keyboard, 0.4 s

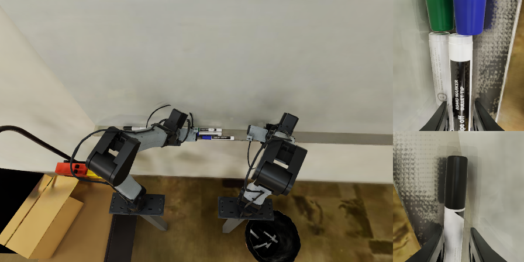R 289 945 477, -3 83 55, 20 -53 82, 25. L -106 945 495, 3 85 52, -4 53 -85, 25. Camera 965, -1 88 47, 100 1 0

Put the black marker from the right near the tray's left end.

R> x5 L> x6
